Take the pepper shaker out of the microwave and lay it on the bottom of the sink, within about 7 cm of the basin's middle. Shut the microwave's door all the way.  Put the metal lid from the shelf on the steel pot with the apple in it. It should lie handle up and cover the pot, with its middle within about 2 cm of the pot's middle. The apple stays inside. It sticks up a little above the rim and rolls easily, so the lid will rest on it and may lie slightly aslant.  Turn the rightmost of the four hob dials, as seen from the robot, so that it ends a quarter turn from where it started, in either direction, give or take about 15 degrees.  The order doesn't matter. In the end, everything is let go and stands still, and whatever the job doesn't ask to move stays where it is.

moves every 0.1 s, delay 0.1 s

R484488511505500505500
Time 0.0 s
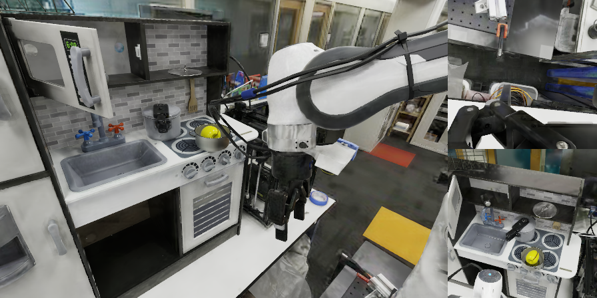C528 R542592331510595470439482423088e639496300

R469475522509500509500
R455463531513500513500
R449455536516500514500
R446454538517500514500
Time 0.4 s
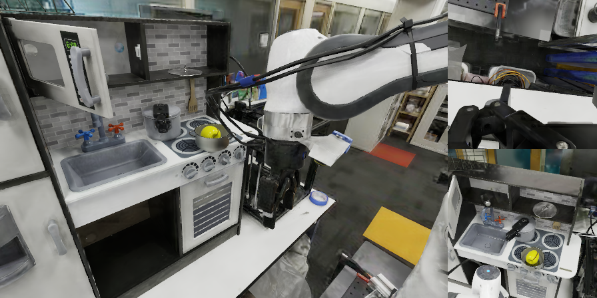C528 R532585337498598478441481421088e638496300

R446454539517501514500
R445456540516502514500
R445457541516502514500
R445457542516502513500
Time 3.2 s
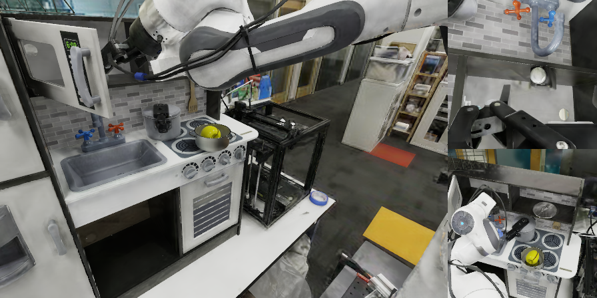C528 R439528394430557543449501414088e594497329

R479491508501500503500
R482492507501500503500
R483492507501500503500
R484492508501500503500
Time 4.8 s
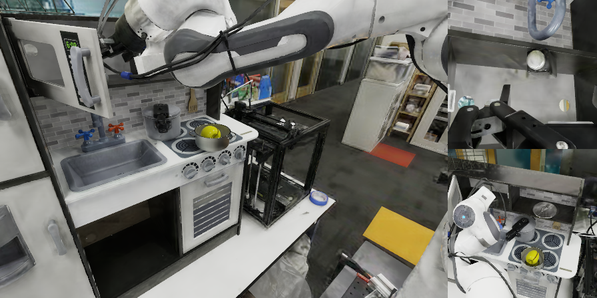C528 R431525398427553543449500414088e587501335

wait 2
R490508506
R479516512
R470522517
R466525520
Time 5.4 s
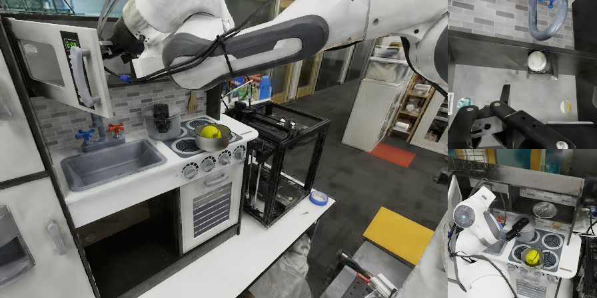C528 R428528399427553544449500414088e584503337

R466523520
R470517518
R476511514
R480506511
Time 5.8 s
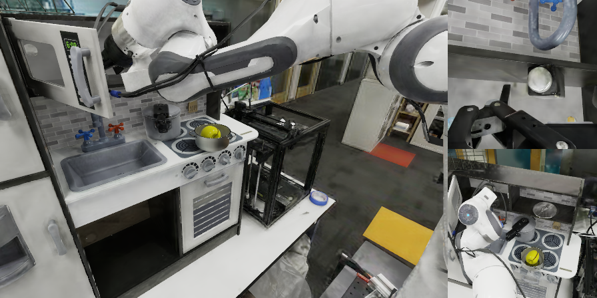C528 R420535404427554543449500414088e577508342

R484504510
R487503509
R490503508
R491504508
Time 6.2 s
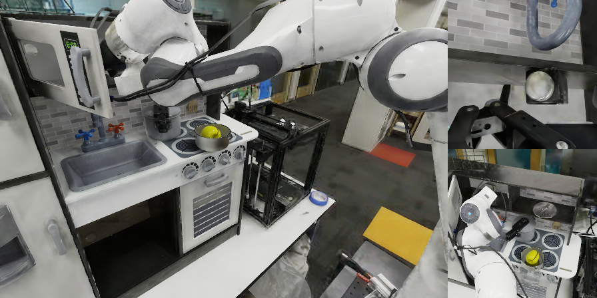C528 R415537406426553543449499414088e572512344

R492504508
R493504508
R494503507
R496502506501500498460
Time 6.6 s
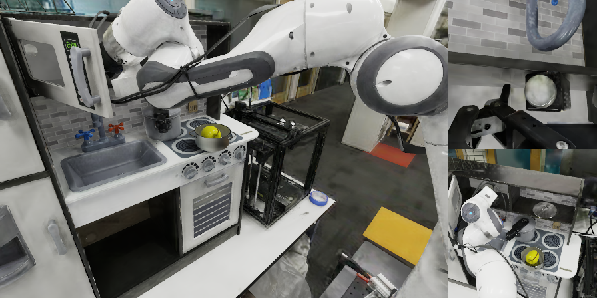C528 R413539407426552543449499414088e570514345

R498501504501500498460
R500500503501500498460
R501499503501501498460
R502499503500501498460
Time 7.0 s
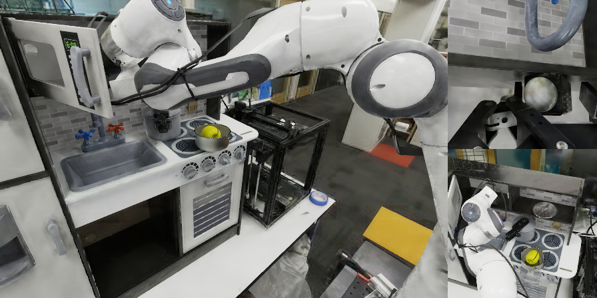C528 R412539407426552543450499414055e569516346

R502500503500501498460
R502500503500500498460
R501501502500500499464
R501501501500500499469
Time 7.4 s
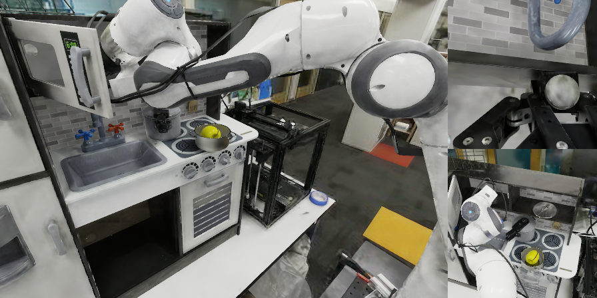C528 R412539408427553544449500414030e569516346

R500501500500499499470
R500501500500499499471
hold
hold
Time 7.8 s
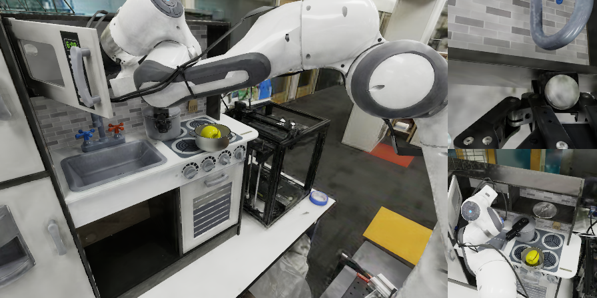C528 R412539409427553544449501414030e569516346

hold
hold
hold
hold
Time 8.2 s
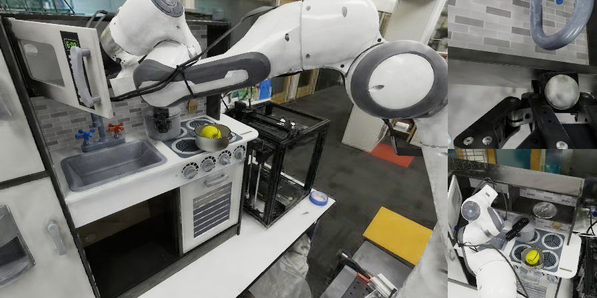C528 R412539409427553543449501414030e569516346

hold
hold
hold
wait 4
R513493493
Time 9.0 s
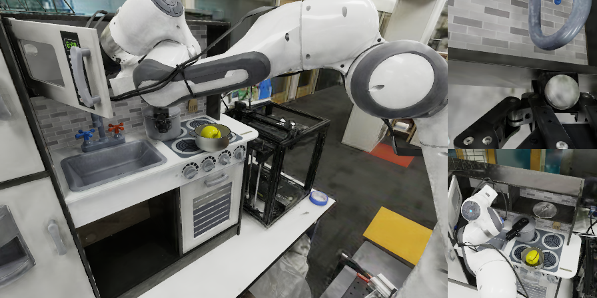C528 R412539408427553543449500414030e569515346

R524485486499500499490
R537486478499500498490
R549487473499501497490
R556491470499501496490
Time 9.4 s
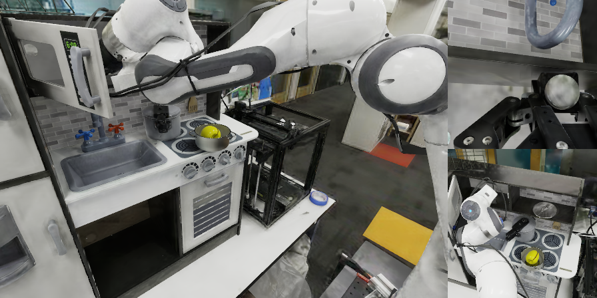C528 R416536405427554541450499413030e573512344

R560501468499501495490
R561510469498501495490
R559515471498501495490
R547527477498501495490
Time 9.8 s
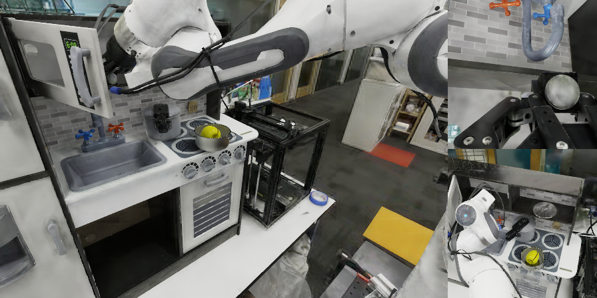C528 R426537397430559540450499413030e582504338

R536536484498501494490
R526542489497501495490
R517545494496501495490
R511544497496501496490
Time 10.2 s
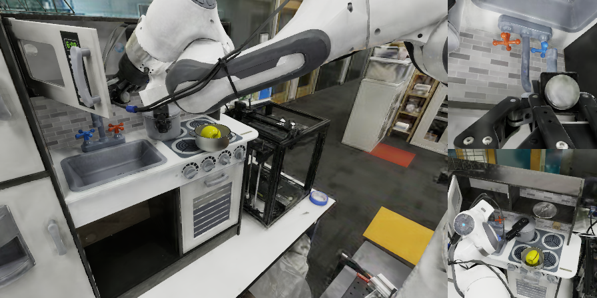C528 R435550392436566538450501413030e587501335

R506543499496502496490
R502544500496502496490
R499545501496502496490
R498545501497502496490
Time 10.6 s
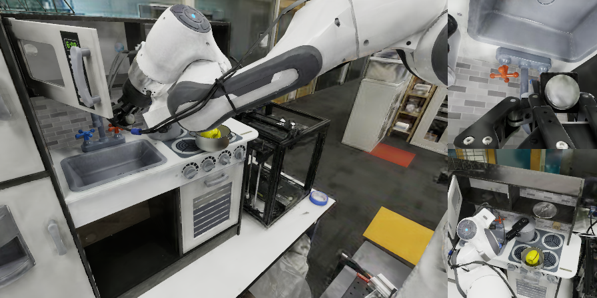C528 R435565391440572534451501413030e584502337

R495544505497502497490
R493543508498503497490
R490541512499503498490
R484538517500503500490
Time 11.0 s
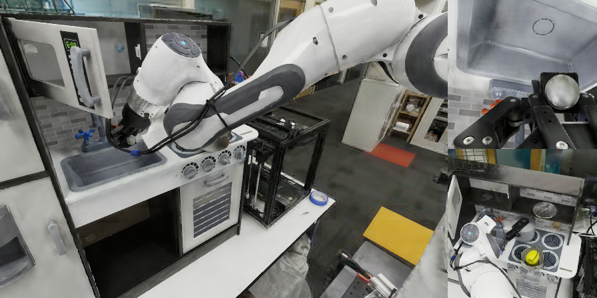C528 R434580390445577531451500413030e579506341

R479535521501503501490
R476531523502503502490
R479520519502503504490
R482517516502503504490
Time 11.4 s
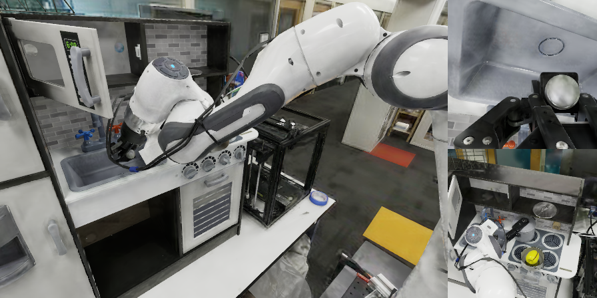C528 R430593394447579530451501413030e573512344

R486514513502503504490
R488512511502503504490
R490509510502502505490
R492503509502502505490
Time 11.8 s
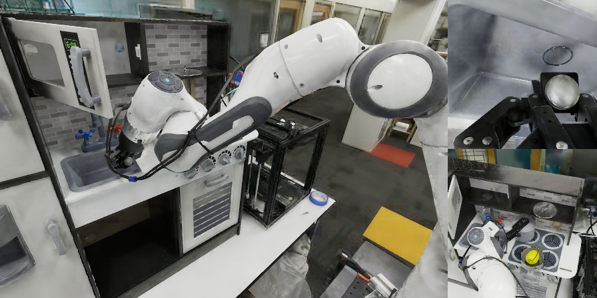C528 R428599396447579530451500413030e569516347

R494502508503502504490
R495501507503503504490
R496501506502503504490
R496501505502503504490
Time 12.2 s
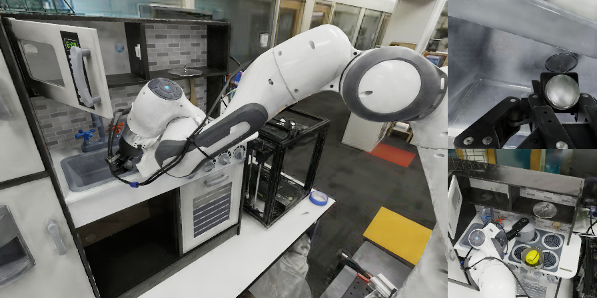C528 R427602396447579530451500413030e567518347

R496502505502502504490
R497502506502502504490
R497499506502502504490
R497498506502503504490
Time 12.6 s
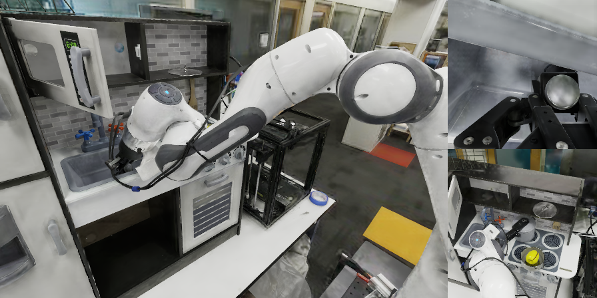C528 R427604396446579530451500413030e567519347

R498498505502503503520
R498498505502503503520
R498498505502502503520
R498497505502502503514
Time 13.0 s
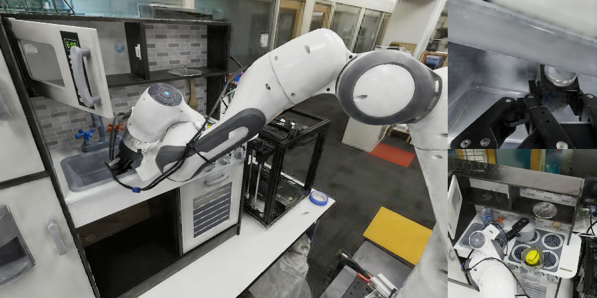C528 R426604397446579531451501413046e566519347

R498495504501502503500
R499495503501502503500
R499496501
R500497500
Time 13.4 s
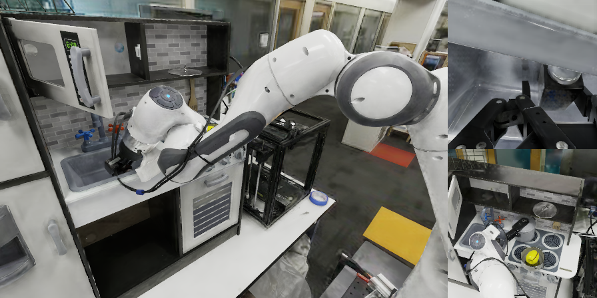C528 R426604398445577533450500414051e566519347

hold
R502499500
R502499500
R502499500
R502499500
R502499500
R502499500
R502499500
R502499500
R502500499
